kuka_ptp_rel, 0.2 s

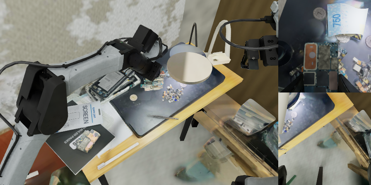R joints -13 76 98 -84 -5 -11, 273 -359 304, 48 -2 -88, -2 -100 1, 98. L joints -42 138 123 -36 0 0, 458 -108 97, 46 -43 -78, -68 -73 0, 41. Camera -92 -32 658, 62 -2 -78, -4 -100 0

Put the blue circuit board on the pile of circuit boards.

L: PTP_REL {A1 0.06, A2 0.53, A3 -0.18, A4 0.49, A5 0.19, A6 0.16}
L: GRIP(0.0)
